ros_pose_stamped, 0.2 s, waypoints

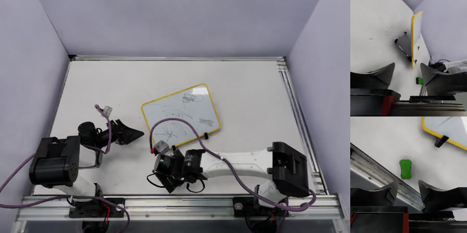R 93 13 68, 31 27 -91, 68 -73 1, 58. L 276 168 83, 57 -81 -15, -42 -44 79, 78. Camera -166 18 951, 51 -1 -86, -1 -100 0
right_pose: {position: {x: 0.0928, y: 0.0130, z: 0.0683}, orientation: {x: -0.910, y: -0.357, z: -0.198, w: 0.073}}
right_gripper: {position: 0.0584}
left_pose: {position: {x: 0.2759, y: 0.1684, z: 0.0826}, orientation: {x: 0.758, y: -0.007, z: 0.384, w: 0.528}}
left_gripper: {position: 0.0778}

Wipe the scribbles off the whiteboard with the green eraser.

right_pose: {position: {x: 0.0886, y: 0.0219, z: 0.0753}, orientation: {x: -0.906, y: -0.369, z: -0.193, w: 0.073}}
right_gripper: {position: 0.0579}
left_pose: {position: {x: 0.2757, y: 0.1682, z: 0.0831}, orientation: {x: 0.758, y: -0.007, z: 0.384, w: 0.528}}
left_gripper: {position: 0.0767}
